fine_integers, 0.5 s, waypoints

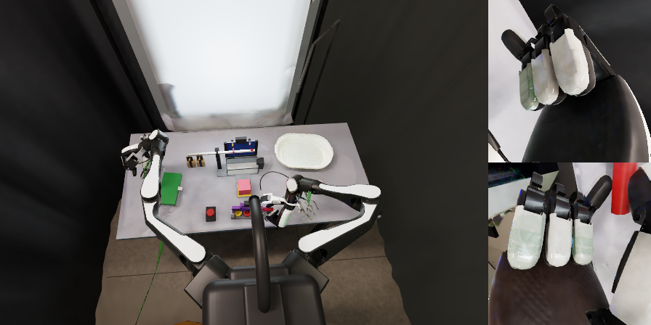R 258 -102 70, 48 32 -82, 87 -3 50, 17, tips 33 89 71, 37 49 76, 25 72 2, 41 69 -11, 56 66 -23. L 421 499 165, -44 -8 -90, 39 88 -27, 36, tips 28 -104 74, 31 -46 81, 11 -76 7, 25 -76 -5, 40 -76 -18. Camera -139 41 1219, 50 -3 -87, -5 -100 1
25785,-10186,6951,19738,20867,8910,1655,3290,8880,7100,3694,4947,7619,2500,7173,170,4065,6867,-1057,5612,6575,-2282,42072,49916,16459,-6278,-26335,2555,3566,2837,-10410,7399,3144,-4645,8119,1077,-7635,706,2527,-7639,-497,4049,-7607,-1777

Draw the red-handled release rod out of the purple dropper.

25634,-13182,6951,19776,20785,8919,0,3290,8897,7104,3694,4946,7619,2499,7173,168,4067,6867,-1054,5611,6575,-2283,42098,49978,16369,-6192,-26339,2517,4030,2848,-10320,7383,3145,-4711,8097,1077,-7634,706,2527,-7639,-498,4050,-7608,-1776
